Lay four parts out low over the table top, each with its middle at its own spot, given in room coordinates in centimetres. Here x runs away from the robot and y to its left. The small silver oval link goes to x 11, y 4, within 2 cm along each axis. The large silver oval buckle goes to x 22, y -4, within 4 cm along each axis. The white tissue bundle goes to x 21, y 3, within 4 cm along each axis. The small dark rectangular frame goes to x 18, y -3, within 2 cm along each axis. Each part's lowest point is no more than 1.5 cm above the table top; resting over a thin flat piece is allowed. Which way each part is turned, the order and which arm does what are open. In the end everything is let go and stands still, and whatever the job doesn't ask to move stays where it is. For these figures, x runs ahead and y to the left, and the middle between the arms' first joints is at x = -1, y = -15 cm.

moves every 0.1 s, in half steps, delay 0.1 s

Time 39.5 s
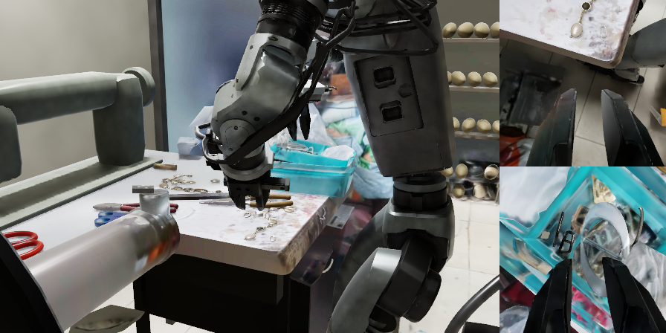C516 R528554492514595471408502462021e565504526 L503555398510581558599499485017e518482380

R502518500e492482504
R504510500
R506510496
R506510494496502496480
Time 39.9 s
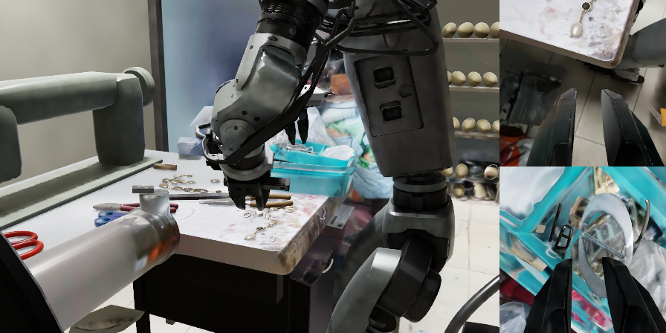C516 R528556493513595473409501460020e564502526 L503555398509581558599499485017e518482380

R508510494496502496480
R512510498498502494491
R510508496498502494491
R512508498498502494491
R514490496498502494491
R516470492498502494492
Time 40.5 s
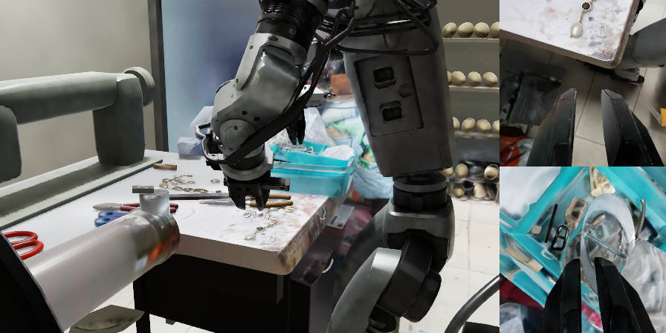C516 R527556493512595472408500460009e564501526 L503555398509581558599499485017e518482380

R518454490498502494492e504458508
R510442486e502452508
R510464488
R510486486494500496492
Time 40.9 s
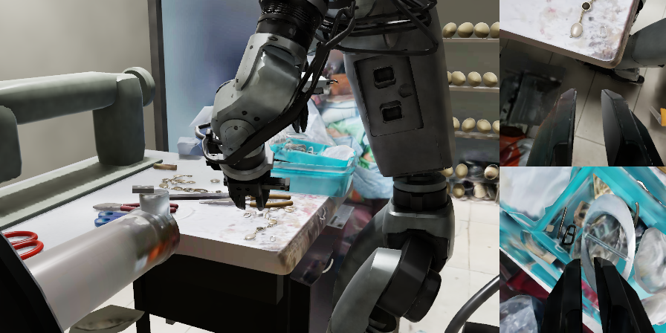C516 R528550493512596474408501461008e564496527 L503555398509581558599499485017e518482380

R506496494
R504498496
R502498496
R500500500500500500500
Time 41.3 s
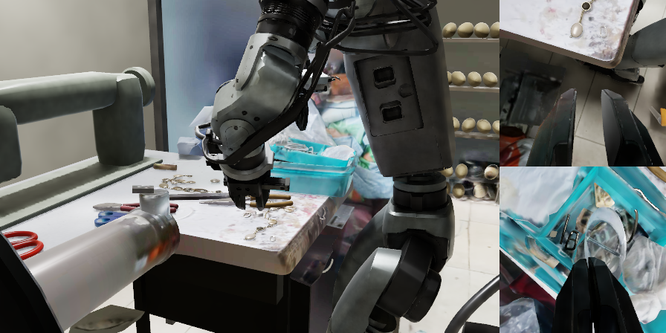C516 R529548492513595472408502461000e564495527 L503555398509581558599499485017e518482380

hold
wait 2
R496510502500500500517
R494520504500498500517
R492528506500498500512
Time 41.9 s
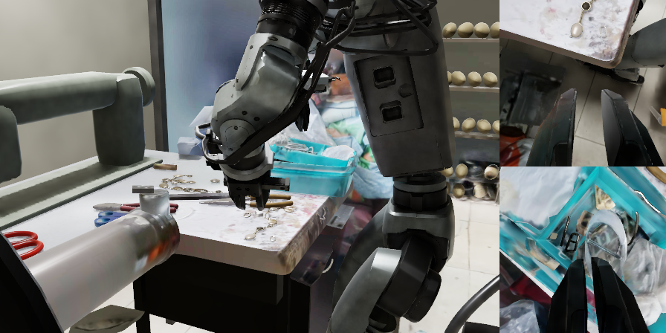C516 R529549492514595471408502461010e564496527 L503555398509581558599499485017e518482380

R492528508
R496520506
R498518504e494494500
R500518502e494492500
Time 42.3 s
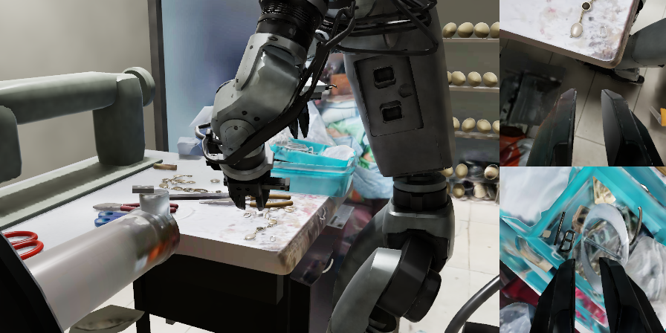C516 R528553492514595471408502460016e563497527 L503555398509581558599499485017e518482380

R502520502
R504516502
R500514502
R500516502
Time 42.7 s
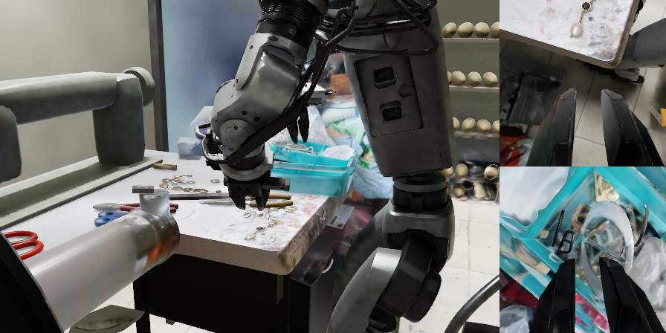C516 R528555493514595471408502460016e562497527 L503555398509581558599499485017e518482380

R500516502
R500512502
R500512500
R500512500
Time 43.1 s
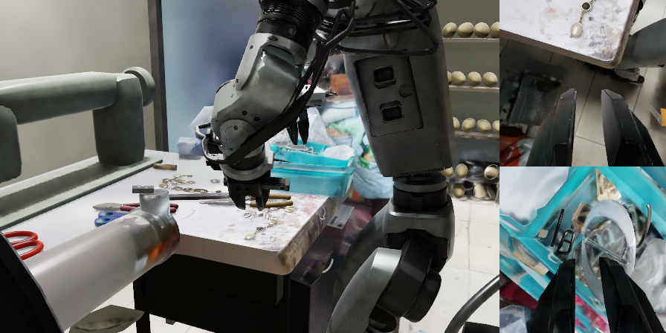C516 R528556493514595472409502459016e562497527 L503555398509581558599499485017e518482380

R502510500
R502510498
R502510498
R500510500
R500512500
R500512500
R502510500
R502510498
R502510498
R500510500
R500512500
R500504500
R502494500
R500496504
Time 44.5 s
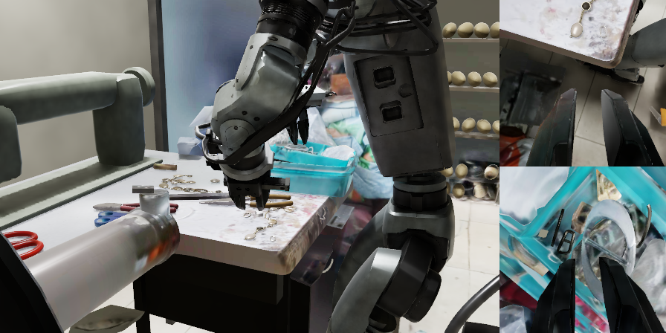C516 R528556493514595472409502459016e562497527 L503555398509581558599499485017e518482380

R500496510
R498500506
R498504504
R498508502
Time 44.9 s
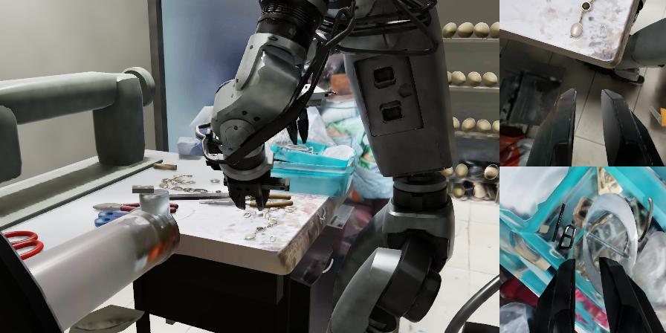C516 R528556494514595472409502459016e562497527 L503555398509581558599499485017e518482380

R498512502
R500510502
R502510500
R502510498
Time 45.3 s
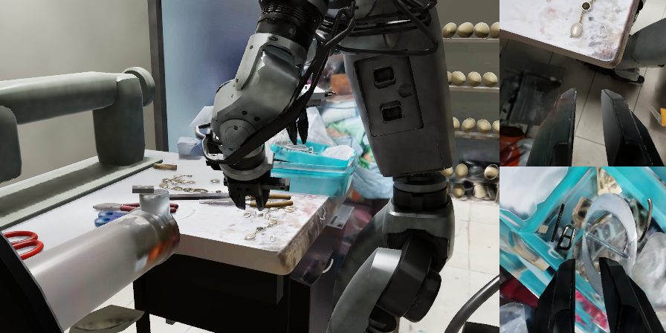C516 R528556494514595472409501459016e562497527 L503555398509581558599499485017e518482380

R502510498
R502508500
R502508500
R502510498
R502510500
R502510500
R502508498
R502508500
R502508500
R502510500
R500506500
R500504500
R500504500498502500484
R500504500498502500484
R504504502500502498491
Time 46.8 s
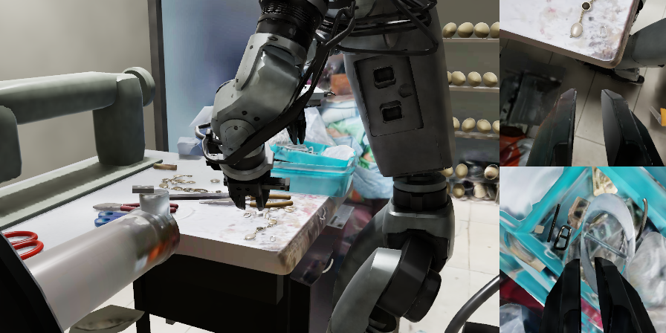C516 R527556493513595471409500459009e562497527 L503555398509581558599499485017e518482380

R504504502500502498492
R504504504502502498492
R504504504
R504504502
R502504502
R502504502
R502504502
R504504502
R504504502
R504504502
R502504502
R502504502
R504504502
R504504500
R504504500
R502504502
R502500502
R504496500
R508494498
R512492498
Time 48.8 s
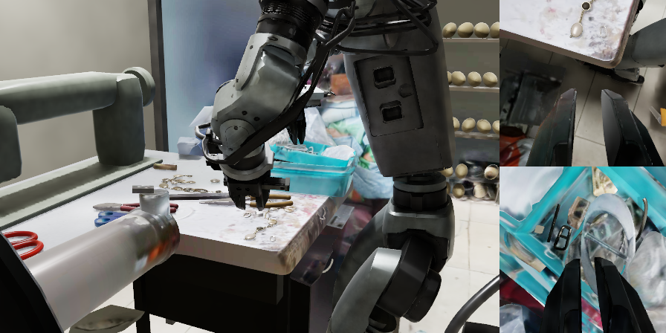C516 R528556494513595471408500460009e562497527 L503555398509581558599499485017e518482380

R512486494
R510482492
R506478490
R502474490
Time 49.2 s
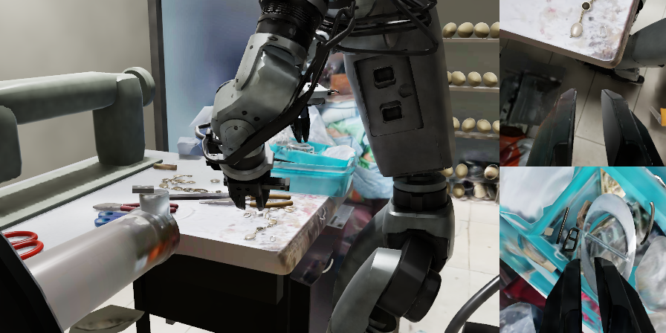C516 R530555494514595473408502461009e564496527 L503555398509581558599499485017e518482380

R500480492
R498486494
R496492496e496488500
R496492496
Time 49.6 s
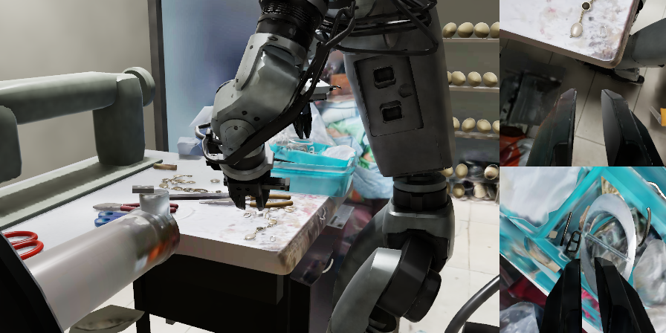C516 R530553493514595472408502461009e564495528 L503555398509581558599499485017e518482380

R498496496
R502498494
R500498496
hold
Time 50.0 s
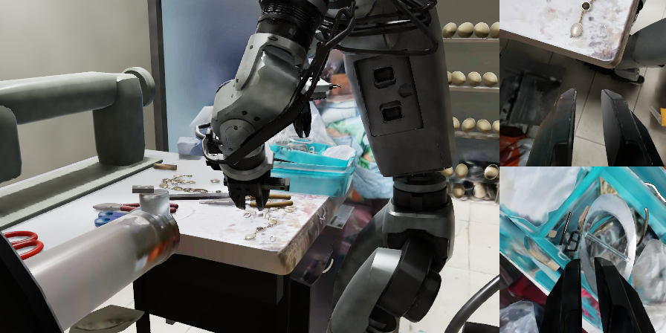C516 R530552493514595472408502460009e564494528 L503555398509581558599499485017e518482380

hold
hold
hold
R500490500500504500492
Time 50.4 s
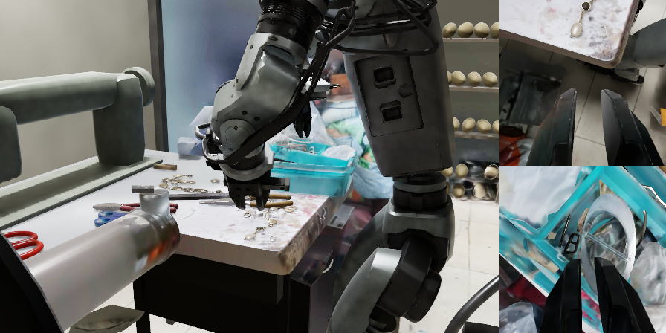C516 R530552493514595472408501460009e564493528 L503555398509581558599499485017e518482380

R500480498
R496466490498514500492
R492454480498520500492
R484464462498530500492
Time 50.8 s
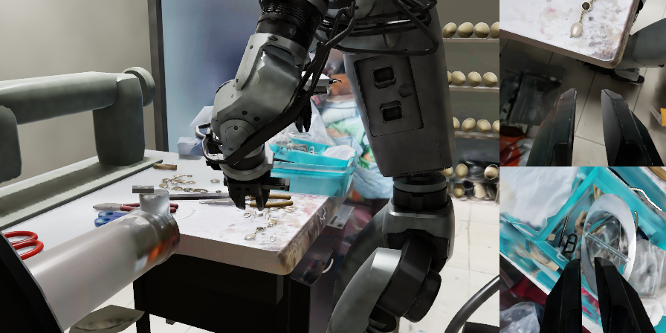C516 R530549492513595471407501463009e564492528 L503555398509581558599499485017e518482380

R475480446500534500492
R465496436500540498492
R457502435500544498492
R443512439502546498492
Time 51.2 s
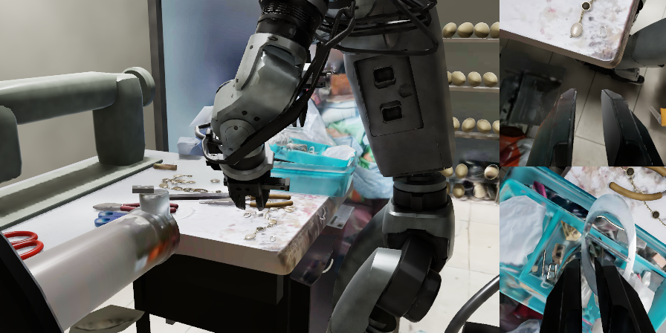C516 R525545481507594467402501482009e555493525 L503555398509581558599499485017e518482380

R433518441502546498492
R421526449504542500492
R414532459504540500492
R412536461504534502492
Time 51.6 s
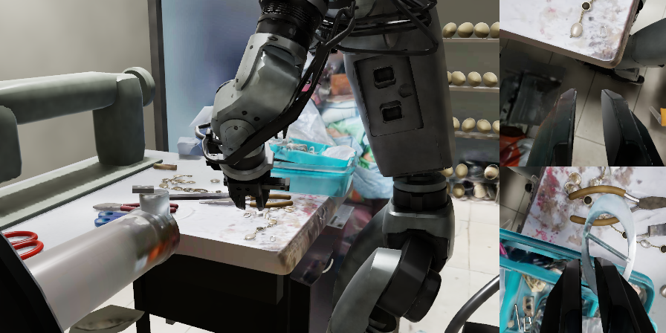C516 R514548468501594466400502504009e540500516 L503555397509581558599499485017e518482380

R414542459504530502492
R419546453504522504492
R425550449504518504492
R433554445504512506492
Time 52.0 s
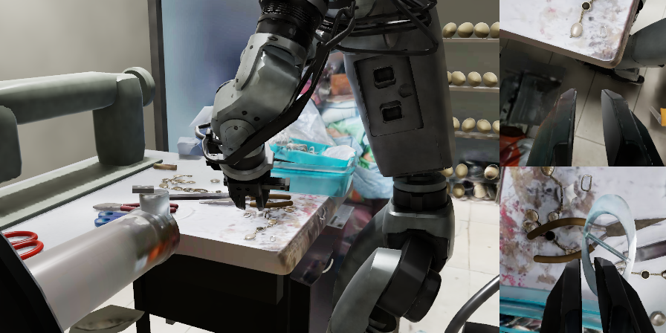C516 R502556458498594466402505519009e532506502 L503555397509581558599499485017e518482380

R437556447504512506492
R444556457506510506492
R454558467506508504492
R468552488506504506492
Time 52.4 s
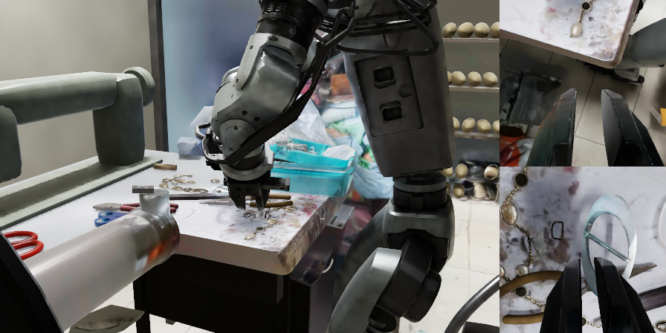C516 R493566447495594466403504525009e529510488 L503555397509581558599499485017e518482380

R480548502504502506492
R490538508504500504492
R494528504
R498518502504496502492
